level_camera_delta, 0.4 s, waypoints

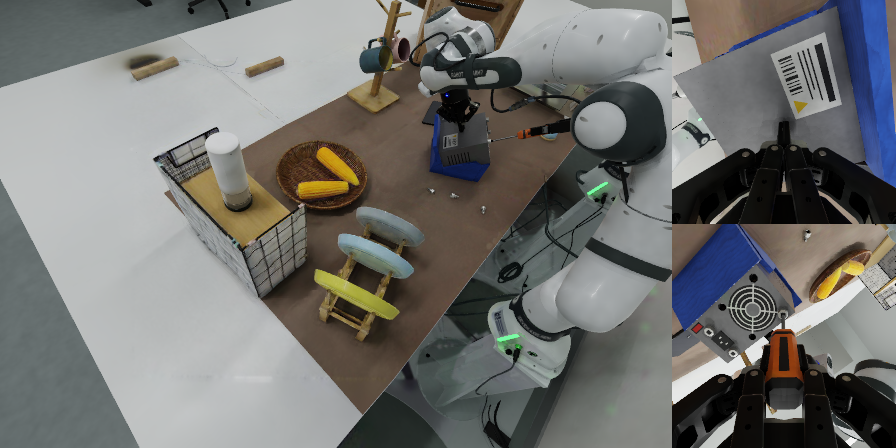R 605 529 691, -84 51 20, -49 -54 -68, 25. L 452 611 794, 52 85 -12, -69 50 52, 0. Camera 743, 6 83 55, 100 -8 0

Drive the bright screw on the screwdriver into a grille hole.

R517491495506497500475 L508506496498502498499
